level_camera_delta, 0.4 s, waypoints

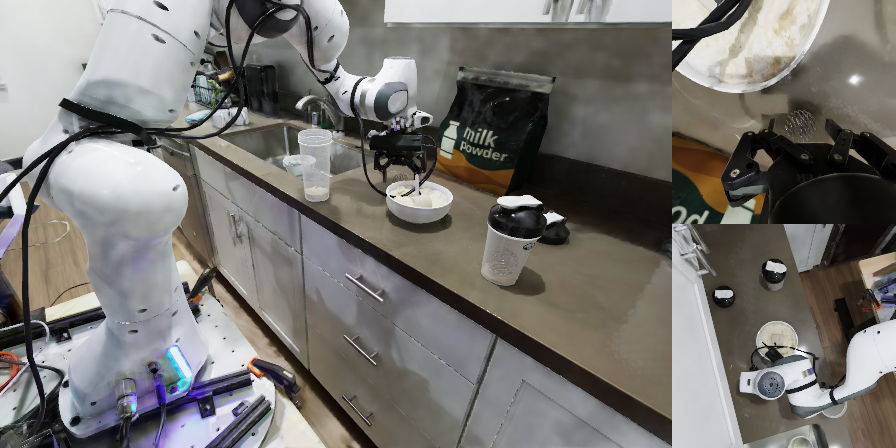R 194 408 927, 12 99 7, -93 8 36, 87. Camera 432, 0 51 86, 100 0 0

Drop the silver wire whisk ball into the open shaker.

R503506502501499501501
